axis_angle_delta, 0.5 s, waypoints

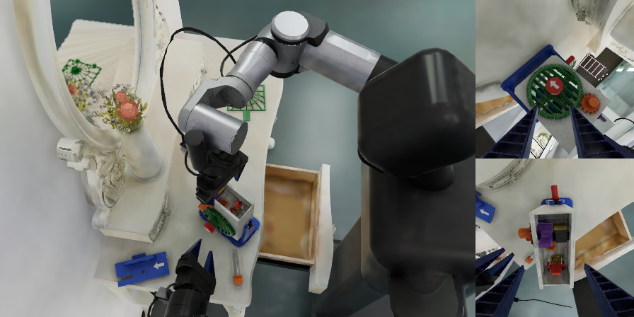R 372 -67 239, 1 -3 -100, -55 -84 2, 87. L 409 55 127, 3 -89 -46, 60 -35 72, 47. Camera 280 334 1124, 7 -49 -87, -99 -14 0

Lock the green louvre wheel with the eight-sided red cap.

right position: 0.0 -0.1 -1.1; rotation: 0.24 -0.08 0.97 0.9; gripper: 8.7
left position: 0.0 0.0 0.0; rotation: -0.64 0.28 0.72 0.1; gripper: 4.8
